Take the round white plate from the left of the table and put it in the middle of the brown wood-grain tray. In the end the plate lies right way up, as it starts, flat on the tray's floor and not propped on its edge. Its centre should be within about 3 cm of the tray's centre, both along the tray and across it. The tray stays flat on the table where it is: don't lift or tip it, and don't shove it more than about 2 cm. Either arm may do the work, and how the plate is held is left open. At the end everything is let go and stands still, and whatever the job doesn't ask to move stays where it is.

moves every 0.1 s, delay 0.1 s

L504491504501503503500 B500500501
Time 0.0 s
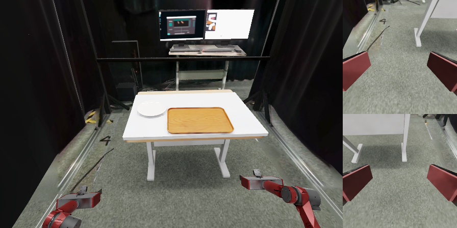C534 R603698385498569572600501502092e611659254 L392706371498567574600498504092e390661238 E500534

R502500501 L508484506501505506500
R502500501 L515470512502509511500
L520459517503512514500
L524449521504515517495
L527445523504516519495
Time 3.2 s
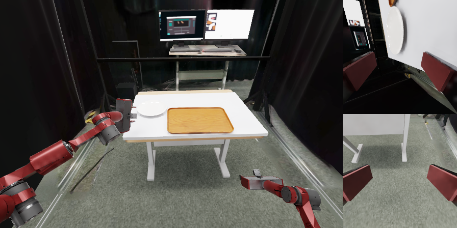C534 R604698386498569572600501502092e611659255 L446628439520549585489587452072e383612319 E500534

B512488501
B513487500
B513487500
B513487500
B513487500
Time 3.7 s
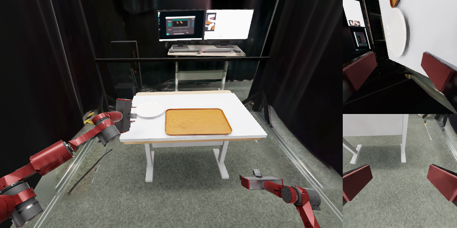C534 R604695388498569572600501501092e610656257 L446624442520549585488587452072e382609322 E500534

B514487500
B514487500
B514487500
B513487500
B510490500
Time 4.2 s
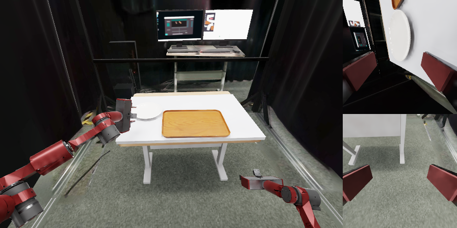C533 R601692390499569572600501501092e607653259 L444621445521549585488587452072e378606325 E500534

B506494500
hold
hold
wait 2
L502506506
L505512511
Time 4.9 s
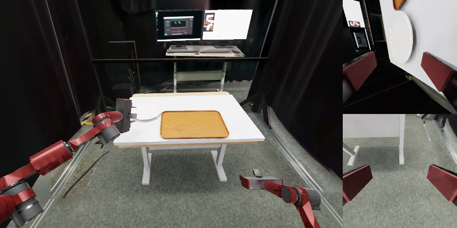C534 R603698384498569572600501501092e610659253 L445628438520549585488587452072e382612318 E500534

L510518517
L512522522
L512516521
L509509518
L506503516
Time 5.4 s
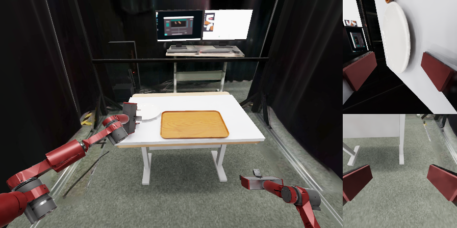C534 R603698384498569572600501501092e610659253 L450638448520550584489587451072e392610320 E500534

L505501516
L505499514
L505499512
L503499507
L501498502
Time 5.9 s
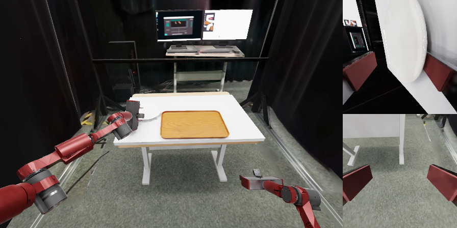C534 R603698384498569572600501501092e610659253 L452638455520550585488587452071e398605323 E500534

hold
hold
hold
L500500500500500500460
L500500500500500500460
L500500500500500500460
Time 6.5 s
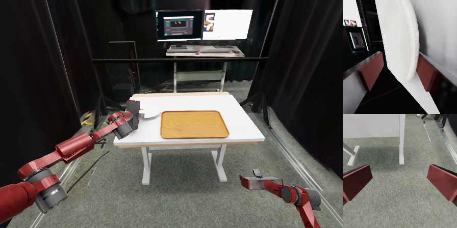C534 R603698384498569572600501501092e610659253 L452639455520550584488587452042e399605323 E500534

L500500500500500500464
L500500500500500500482
hold
hold
hold
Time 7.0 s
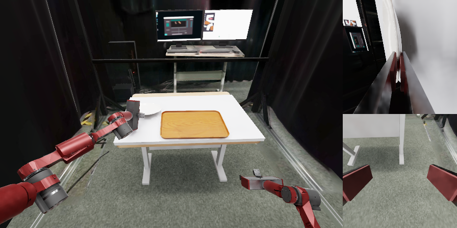C534 R603698384498569572600501501092e610659253 L452639455520550584488587452005e399604324 E500534

L503490499
L506480498
L516471493
L526466487
L541477479
L555488473500502499496
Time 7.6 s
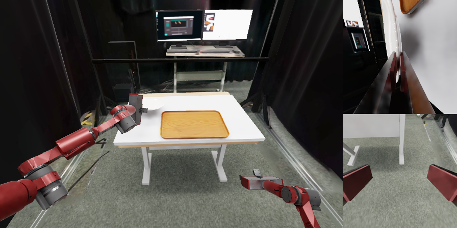C534 R603698384498569572600501501092e610659253 L462626450519550584489587451005e403603324 E500534

L561496470
L562500470
L563501469500502500496
L563501469e546509486
L562502469500502500496e549508483
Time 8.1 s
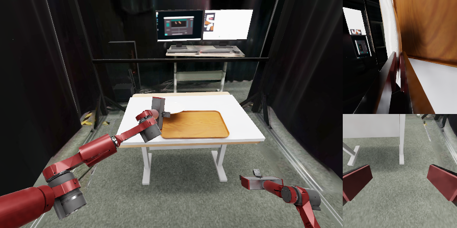C534 R603698384498569572600501501092e610659253 L494626434522550584487586451005e421606320 E500534

L564505468
L554508473
L547510477
L533509484e529503484
L521507489e521504486
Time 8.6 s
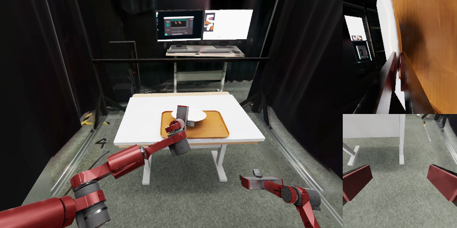C534 R603698384498569572600501501092e610659253 L520630422523550583487586451005e440607314 E500534

L510504494
L503501498
hold
hold
L501506500
L502514499
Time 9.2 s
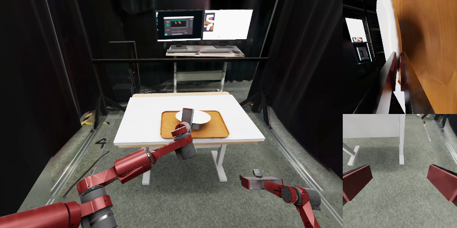C534 R603698384498569572600501501092e610659253 L522632421523550583487586451005e444608311 E500534

L501515499
L500513500
L501506500
L500502500e503503496
Le503503496
